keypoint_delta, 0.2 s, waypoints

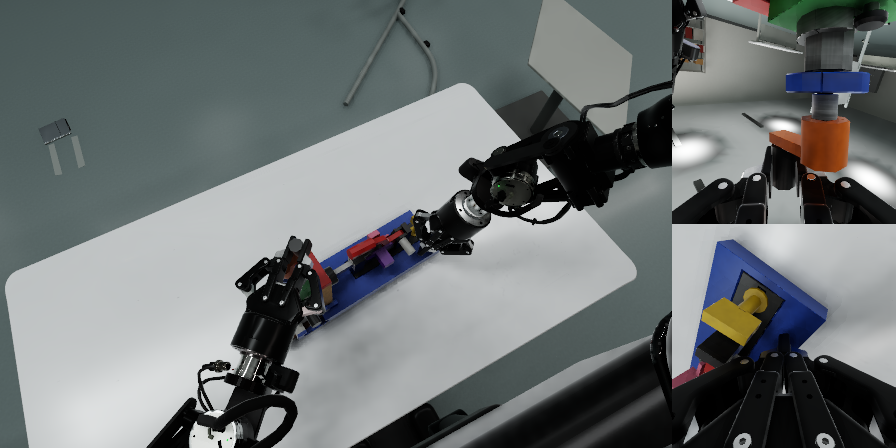R 171 809 349, -35 93 -5, 85 30 -43, 0. L -54 600 262, 31 -3 95, -93 17 31, 20. Camera 847, 0 89 45, 100 0 0

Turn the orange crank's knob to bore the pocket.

R502501500497498499497498499 L504500496516497493480504506
